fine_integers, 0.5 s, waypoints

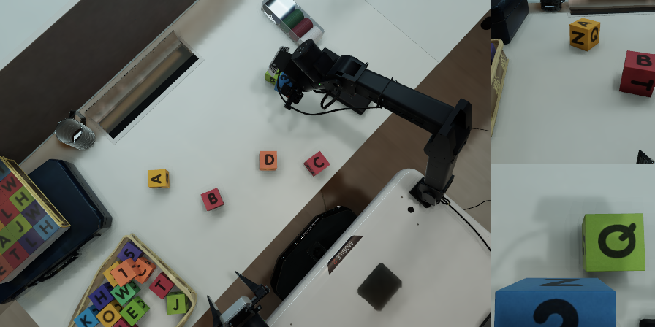R 502 -222 111, 48 11 -87, 24 -97 1, 42. L 241 288 111, 96 -8 -25, -8 -100 -2, 88. Camera 321 131 1059, 11 -11 -99, -71 -70 0
50175,-22182,11088,-29646,-3698,-7774,4245,24077,28840,11110,24527,-1177,18983,8780

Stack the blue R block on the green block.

52300,-24511,11156,-29565,-3890,-7721,0,24079,28846,11121,24527,-1177,18989,8780
